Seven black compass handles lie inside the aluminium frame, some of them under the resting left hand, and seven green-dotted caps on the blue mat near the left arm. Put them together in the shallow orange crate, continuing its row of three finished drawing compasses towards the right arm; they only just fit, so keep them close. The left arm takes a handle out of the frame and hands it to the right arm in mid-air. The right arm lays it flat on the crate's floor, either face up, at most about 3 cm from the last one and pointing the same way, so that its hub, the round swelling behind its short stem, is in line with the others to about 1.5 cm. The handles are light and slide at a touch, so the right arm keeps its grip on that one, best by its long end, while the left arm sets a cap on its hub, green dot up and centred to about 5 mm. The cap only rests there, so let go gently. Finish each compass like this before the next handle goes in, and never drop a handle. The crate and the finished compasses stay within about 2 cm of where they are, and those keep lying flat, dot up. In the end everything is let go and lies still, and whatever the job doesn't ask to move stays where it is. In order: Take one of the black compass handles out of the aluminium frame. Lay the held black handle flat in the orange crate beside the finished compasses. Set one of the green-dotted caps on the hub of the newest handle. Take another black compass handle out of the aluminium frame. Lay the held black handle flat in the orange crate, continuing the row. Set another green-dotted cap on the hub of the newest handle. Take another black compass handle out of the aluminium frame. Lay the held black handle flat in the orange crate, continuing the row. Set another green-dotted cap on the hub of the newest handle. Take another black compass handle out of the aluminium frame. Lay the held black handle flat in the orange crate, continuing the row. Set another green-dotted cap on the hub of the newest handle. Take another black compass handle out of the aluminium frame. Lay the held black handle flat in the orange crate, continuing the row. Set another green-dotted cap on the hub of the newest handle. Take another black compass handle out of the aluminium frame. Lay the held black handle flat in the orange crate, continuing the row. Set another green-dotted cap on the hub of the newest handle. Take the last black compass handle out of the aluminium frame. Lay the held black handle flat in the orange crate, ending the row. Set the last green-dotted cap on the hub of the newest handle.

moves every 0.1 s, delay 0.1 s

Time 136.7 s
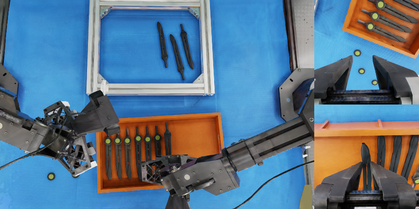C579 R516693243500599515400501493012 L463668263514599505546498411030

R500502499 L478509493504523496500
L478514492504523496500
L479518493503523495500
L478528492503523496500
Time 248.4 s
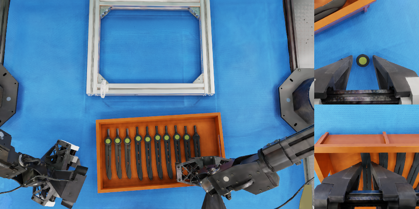C579 R537699242501599514400502492012 L455696240533594488468499405029

L499501500500499500487
L498502501500499501487
L499502501500500501488
L499501501500500501489
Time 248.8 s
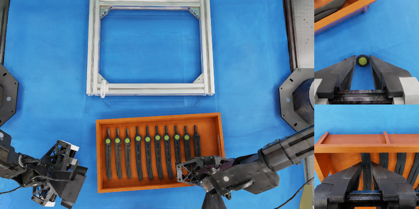C579 R537699243501599514400502492012 L455696240533594488468499405020

L499501501501500500494
L499502501501499500494
L499493501500499500494
L499486501500500501504
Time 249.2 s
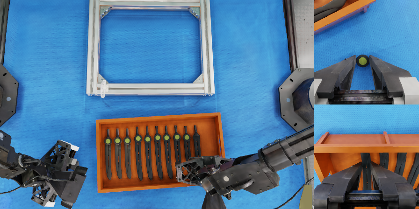C579 R537699243501599514400502492012 L454696240533594488468499405020

L501472501
L505459499
L508462497498499498500
L518470501497503497500
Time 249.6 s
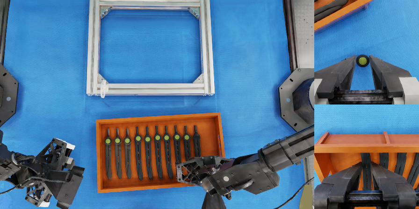C579 R537699243501599514400502492012 L453688241530595490467500406020

L526476504497508496500
L537481509496513495500
L543486511496516494500
L547489511495515494500
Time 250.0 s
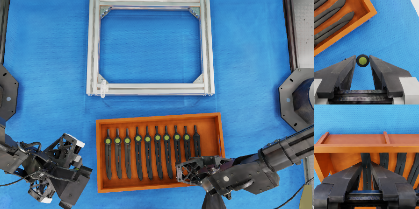C579 R537699243501599514400502492012 L462684243530594483449501414020

L546493511495513495500
L546493511495508496500
L547493512496503498500
L547493513497499498500
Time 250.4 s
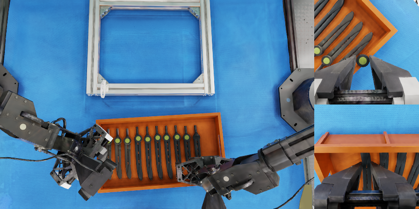C579 R537699243501599514400502492012 L476684248530592476437500422020

L547493513498498498500
L546493514
L546491515
L546491516
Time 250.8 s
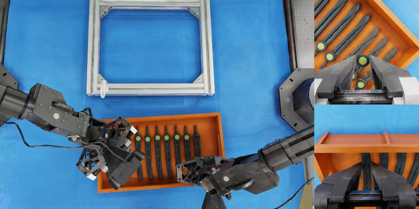C579 R537699243501599514400502492012 L488684251529592476437499422020

L547491516
L547491516
L546490515
L546489516499499497500
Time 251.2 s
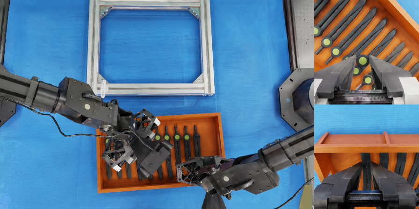C579 R537699243501599514400502492012 L503685257529593476438499422020

L547488516499499497500
L547489517499499497500
L546488517499499497500
L533487513499500496500
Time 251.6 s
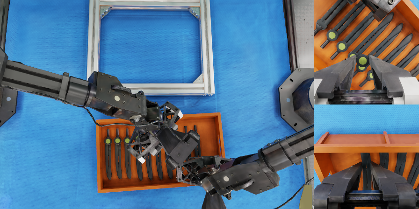C579 R537699243501599514400502492012 L517685262528593475438498422020

L529488512500500496500
L529489510500500496500
L530489510499499496500
L524488510499499496500
